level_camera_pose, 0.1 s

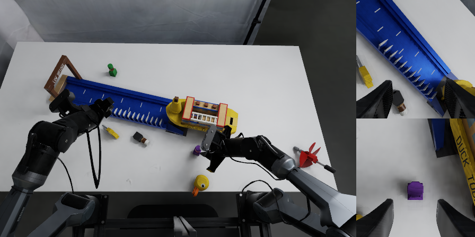R 118 742 195, -46 86 21, 43 0 90, 43. L -219 610 275, 17 77 62, 76 -50 41, 53. Camera 851, 2 92 38, 100 -2 0
R529686299454586521543500590043 L445652319517577562576450541053

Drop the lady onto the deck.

R529687299455587521542500591043
